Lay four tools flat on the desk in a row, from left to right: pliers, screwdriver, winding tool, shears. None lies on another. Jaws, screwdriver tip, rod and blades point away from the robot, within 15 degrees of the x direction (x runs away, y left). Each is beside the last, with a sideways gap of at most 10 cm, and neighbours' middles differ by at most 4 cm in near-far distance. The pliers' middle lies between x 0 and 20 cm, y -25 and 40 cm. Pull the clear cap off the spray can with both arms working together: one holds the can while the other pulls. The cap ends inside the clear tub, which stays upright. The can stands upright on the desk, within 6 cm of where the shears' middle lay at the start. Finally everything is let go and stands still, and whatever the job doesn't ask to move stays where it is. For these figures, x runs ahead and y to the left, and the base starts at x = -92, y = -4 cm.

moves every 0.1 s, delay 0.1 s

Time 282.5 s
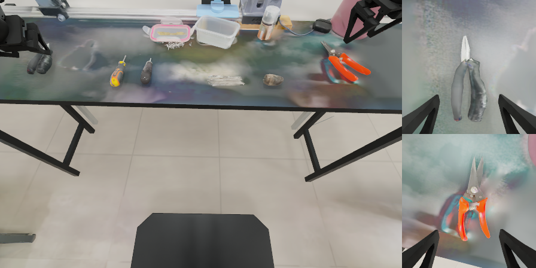C561 R602568365497600508594500534077e622518284 L384579361493590543599500515077e370522266

L502512499
L502513498
L503512499
L503514498
L504514499
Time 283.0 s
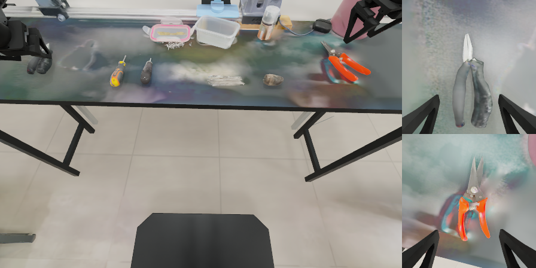C561 R602568365497600508594500534077e622518284 L383582361494590544599500514077e370522266

L504513499
L505510499
L506508500
L507507500
L507507500
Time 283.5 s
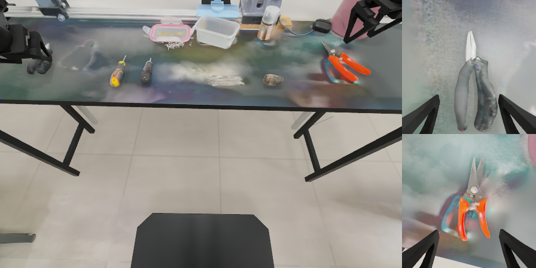C561 R602568365497600508594500534077e622518284 L382584361493590544599500515077e370523266

L507507500
L507507500
L507506500
L505504500
L502503500
L502502500
hold
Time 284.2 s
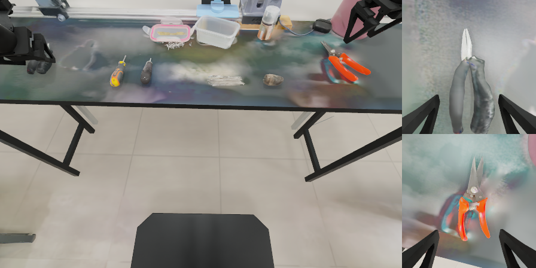C561 R602568365497600508594500534077e622518284 L384585361494590543599500514077e370524267

hold
hold
hold
L500500500499500500460
L500500500499500500460
L499499501500500500460
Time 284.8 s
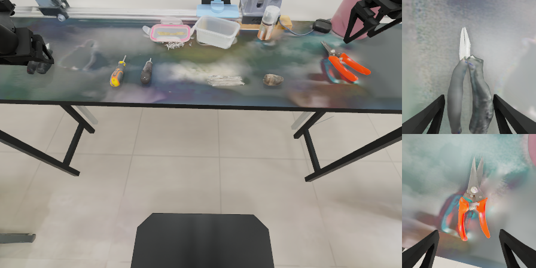C561 R602568365497600508594500534077e622518284 L384586361494590543599500513057e370524267

L499498500500500501460
L499498500500500501460
L500498501500500500460
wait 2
L499489500
L500479499
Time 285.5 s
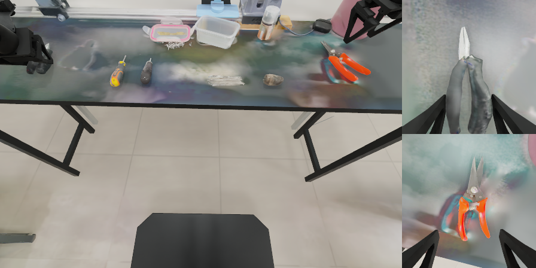C561 R602568365497600508594500534077e622518284 L384586360494591542599500513057e370524267

R501505500 L507473499502501500490
R502510501e499489501 L512468500504503501490
R504513500500501500500e498487502 L522474496504506501490
R512513498499502497500 L525481493504505501490
R511507500 L531487489503506500490
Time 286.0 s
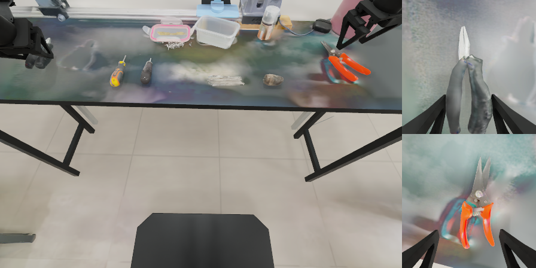C561 R600573365496600508593501536077e621516285 L390580359495591540599500511057e370522267

R510508499 L536491487502508500490
R509509499e499492501 L533493487501508501490
R507505499e498488502 L533494487501507501490
R510502498499502497500 L536495488502507500490e501508500
R507494502 L537495488502508500490e501509501
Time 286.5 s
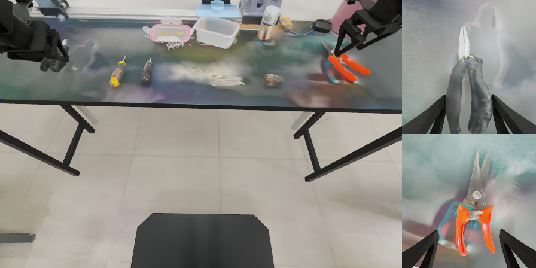C561 R602577365497600507594501535077e620514286 L404578353498591541600501503057e370522267

R506497500 L539499490502508498490
R506498499 L535496493503508499490
R506498499e499488500 L523495495503505500490
R504498500e498486502 L518501495502504500490
R505498500 L515506495501504500490
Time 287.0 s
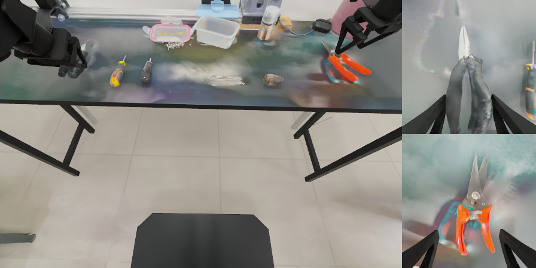C561 R602576365496600508594501534077e620512286 L416579350501591542600501495057e371525269

L516509495501504499490
L513506496501503499490
L509504497
Re496489503 L507503498
Re496488503 L506505498
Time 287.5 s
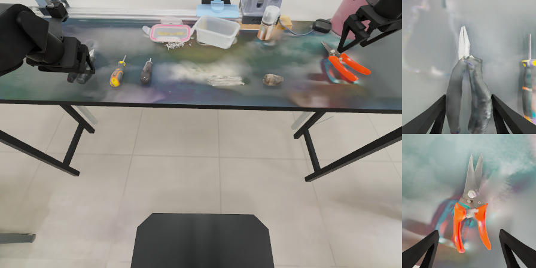C561 R603576365496600508594501534077e620510286 L420583349503591542600500493057e372527270

R503498500 L506505498
R498497501 L505505499
R497499501 L504504499
R498499501 L502502499
R498499501e497493503 L502499500
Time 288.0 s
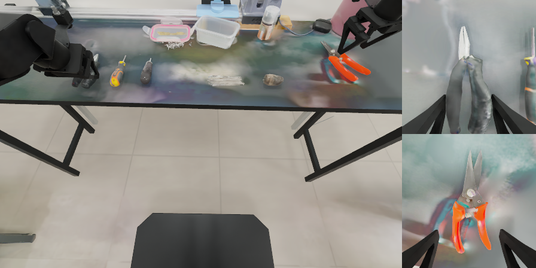C561 R604576365497600508594500533077e619508286 L421586348503591542600500492057e372528270

R498500500 L502499500
L503499500
L503499499
R498501500 L502499499
L502499499
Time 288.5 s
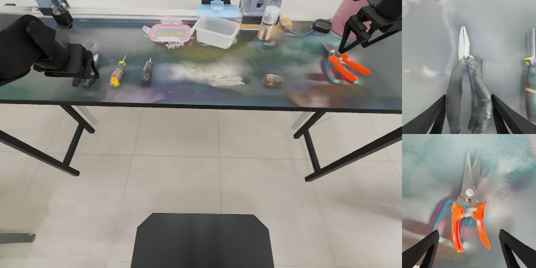C561 R604576365497600508594500533077e619506286 L421586348503591542600500492057e372529270

L502500499
hold
L501501498
L501500498
L501500499
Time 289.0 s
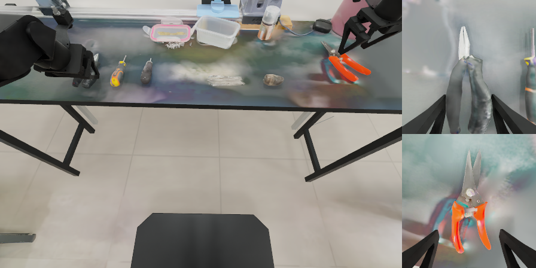C561 R604576364497600508594500533077e619506286 L421586348503590543600500492057e372529270

hold
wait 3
R499502500 L500499500500500500514
R499505501 L500499500500500500513
R499508500 L500499500500500500512
R500511500 L499499501
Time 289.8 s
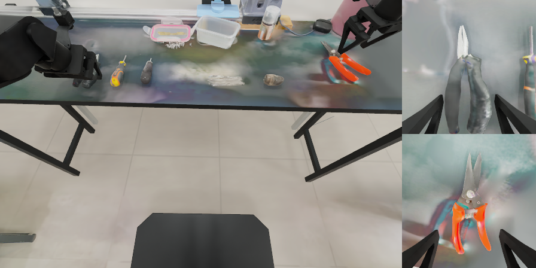C561 R603576365497600509594500533077e618506287 L422586348504590542600500492068e372529270

R501510499 L498498502
R502512499 L498495502
R502513498e496500504 L498492502
R502512498e495499505 L498490502
R503510498 L498489502
